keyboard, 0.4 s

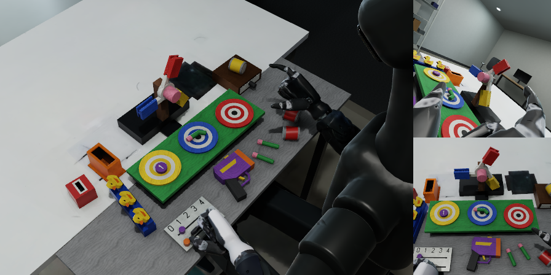R 176 835 840, -96 -19 -19, -7 -52 85, 94, tips 13 71 173, 11 181 181, -2 93 119, -22 96 123, -41 100 123. L -35 1011 498, -77 63 7, 8 -1 100, 7, tips 31 114 163, 32 145 170, 30 105 106, 50 108 102, 68 113 99. Camera 1036, 0 78 62, 100 0 0

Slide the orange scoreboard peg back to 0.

L> r1 w1 x2
